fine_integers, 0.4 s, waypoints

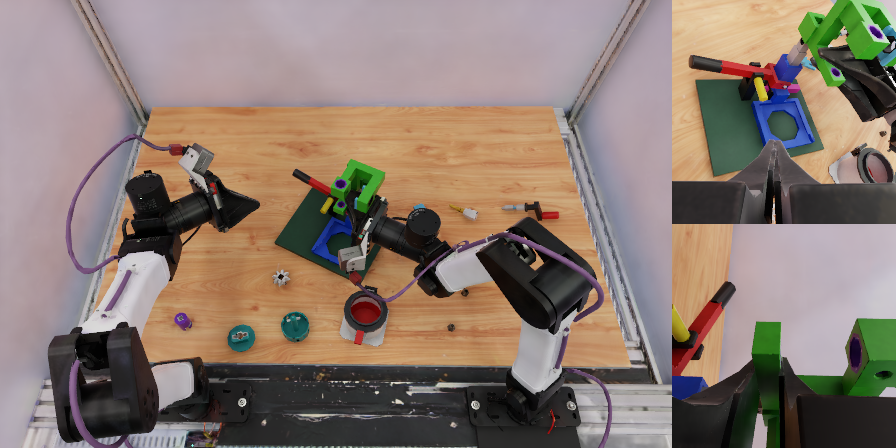R 363 24 170, 46 89 -1, 1 1 100, 14. L 324 199 214, 61 -77 -17, -67 -62 41, 0. Camera -172 22 954, 52 2 -86, 1 -100 -2
36282,2404,17027,4845,19622,19490,1395,32399,19917,21423,18834,-4532,12829,0

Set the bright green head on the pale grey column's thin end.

36271,2296,15126,5158,19977,19354,0,32395,19916,21419,18829,-4533,12812,0
